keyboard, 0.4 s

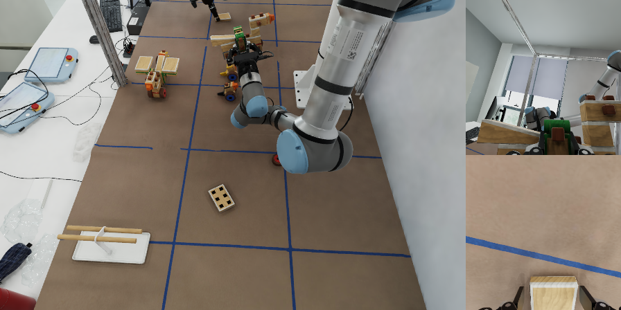R -98 991 1732, 37 93 9, -23 0 97, 77. L 29 675 1011, -17 -24 95, 98 -18 13, 32. Camera 1007, 0 82 58, 100 0 0

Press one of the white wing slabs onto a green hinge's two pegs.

R> x39 L> x32
